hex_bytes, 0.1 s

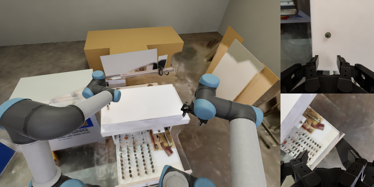R 295 674 432, 0 100 -3, 77 -2 -63, 85. L -267 851 693, -1 100 0, 98 1 18, 40. Camera 987, 0 73 69, 100 0 0

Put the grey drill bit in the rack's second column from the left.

8008008008008008000008D98089A380080080088C
